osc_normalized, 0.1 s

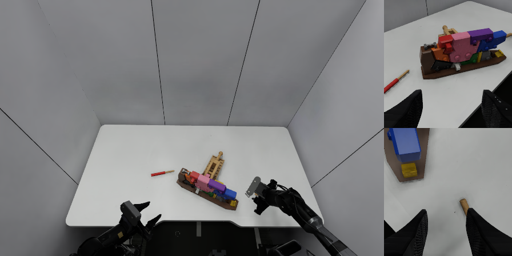R 209 -235 156, 41 11 -90, 78 -56 29, 35. L 124 185 217, 65 -62 -44, -69 -73 0, 56. Camera -101 59 970, 63 -2 -77, 0 -100 2

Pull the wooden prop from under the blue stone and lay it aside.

[-0.041, 0.021, 0.036, 0.092, -0.054, -0.030, 0.29, 0.000, 0.000, 0.000, 0.000, 0.000, 0.000, -0.13]
